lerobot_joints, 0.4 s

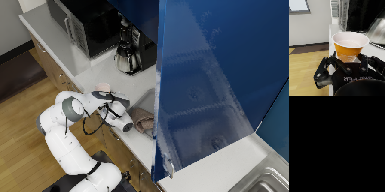R joints -88 -51 135 -127 152 104 34, 392 540 48, 15 94 -31, 99 -16 1, 80. Camera -109 -461 1658, 35 43 -83, 77 -63 0
{"j1.pos": -88.1, "j2.pos": -51.3, "j3.pos": 134.5, "j4.pos": -127.4, "j5.pos": 151.7, "j6.pos": 104.2, "j7.pos": 33.8, "grip.pos": 91}

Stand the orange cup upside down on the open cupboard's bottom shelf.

{"j1.pos": -88.4, "j2.pos": -51.3, "j3.pos": 134.7, "j4.pos": -127.8, "j5.pos": 151.6, "j6.pos": 103.9, "j7.pos": 33.4, "grip.pos": 91}
